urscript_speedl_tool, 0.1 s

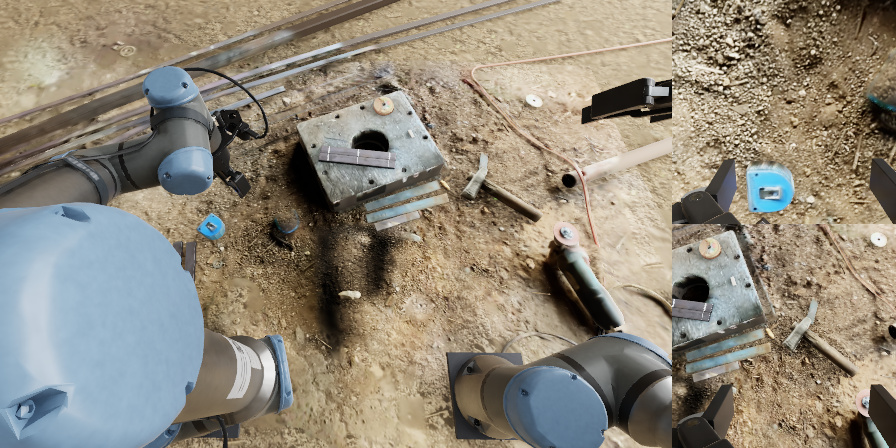R 381 335 297, 0 89 46, 100 -1 2, 88. L -261 676 382, 0 100 0, 82 0 -57, 87. Camera 813, 0 92 38, 100 0 0

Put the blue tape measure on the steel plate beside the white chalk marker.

speedl(in_tool([0.000, 0.000, 0.000, 0.00, 0.00, 0.00]), a=5) # right
rq_move(0) # right
speedl(in_tool([-0.220, -0.073, 0.107, 0.00, 0.00, -0.02]), a=5) # left
rq_move(0) # left
